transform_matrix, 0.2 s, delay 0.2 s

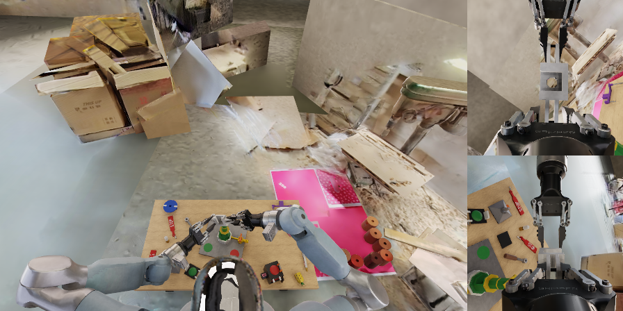R 420 -8 738, 30 78 -55, 45 39 80, 21. L 441 64 692, 74 -67 -7, -44 -40 -80, 35. Camera -59 1 1676, 68 -3 -74, -1 -100 2
right matrix: -0.844 0.446 0.299 0.420 0.485 0.395 0.780 -0.008 0.230 0.803 -0.549 0.738; gripper: 0.021
left matrix: -0.510 -0.443 0.738 0.441 -0.625 -0.399 -0.671 0.064 0.591 -0.803 -0.073 0.692; gripper: 0.035

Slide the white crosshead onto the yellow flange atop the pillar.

right matrix: -0.845 0.444 0.298 0.420 0.483 0.394 0.782 -0.008 0.230 0.804 -0.548 0.738; gripper: 0.003
left matrix: -0.511 -0.443 0.737 0.408 -0.626 -0.396 -0.672 0.097 0.589 -0.805 -0.075 0.695
